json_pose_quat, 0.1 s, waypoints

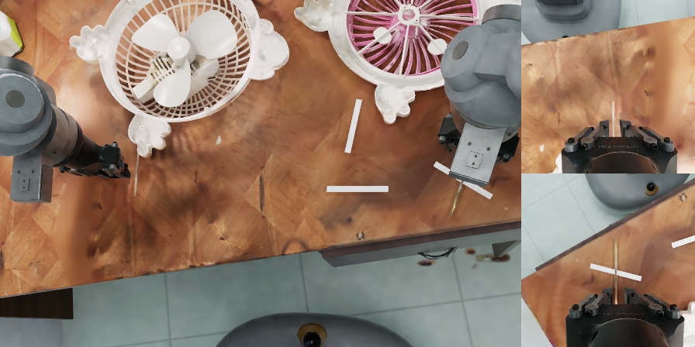R 387 -285 36, 0 1 -100, 31 95 1, 18. L 362 234 53, 0 0 -100, -2 100 0, 17. Camera 152 -196 868, 25 24 -94, 5 -97 -23
{"right": {"position": [0.387, -0.285, 0.036], "rotation": [0.000, -0.158, -0.987, -0.004], "gripper": 0.018}, "left": {"position": [0.362, 0.234, 0.053], "rotation": [0.002, -0.012, 1.000, 0.000], "gripper": 0.017}}

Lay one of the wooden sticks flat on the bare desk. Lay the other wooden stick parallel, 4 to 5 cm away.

{"right": {"position": [0.387, -0.286, 0.023], "rotation": [0.003, -0.160, -0.987, -0.002], "gripper": 0.017}, "left": {"position": [0.358, 0.234, 0.039], "rotation": [-0.001, -0.014, 1.000, 0.002], "gripper": 0.016}}
